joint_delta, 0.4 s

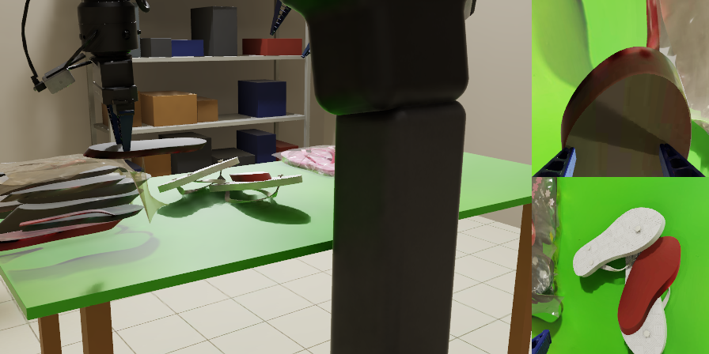R joints -40 -42 -6 -118 -73 108 -41, 393 -169 344, 34 45 -83, 0 -88 -48, 103. L joints -19 89 -31 -129 75 69 -36, 261 304 176, 7 -3 -100, 97 -21 7, 55. Camera -648 695 347, 77 -59 -23, -61 -79 0

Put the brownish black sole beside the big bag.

L617559535527518412547475
